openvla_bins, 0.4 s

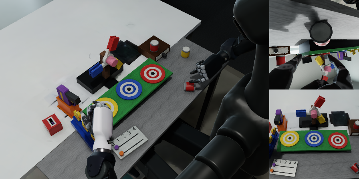R 253 -55 1290, -86 20 46, -22 67 -71, 51, tips 12 89 171, 12 156 187, -2 93 119, -22 96 123, -41 100 123. L -152 72 983, -58 -22 79, 52 -84 14, 51, tips 31 97 166, 32 169 174, 30 105 106, 50 108 102, 68 113 99. Camera 1036, 0 -62 -78

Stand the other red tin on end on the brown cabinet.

132 137 127 143 116 123 158 128 128 128 128 128 128 128 128 128 128 128 128 128 128 128 128 128 128 128 128 128 150 128 128 128 128 128 128 128 128 128 128 128 128 128 128 128
